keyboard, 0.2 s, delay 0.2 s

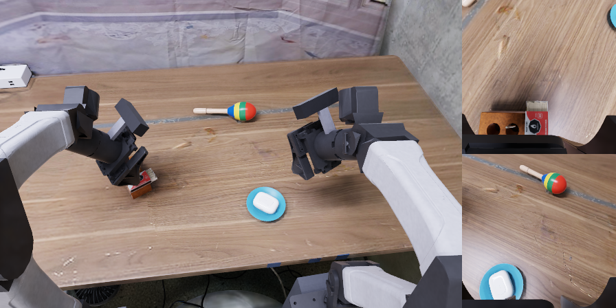R 171 567 427, -39 72 57, 83 1 56, 57. L -232 617 433, 47 83 31, 57 -1 -82, 52. Camera 699, 1 78 63, 100 -1 0

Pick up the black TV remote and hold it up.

R> x1 L> a38 r5 s38 i1 q9 l2
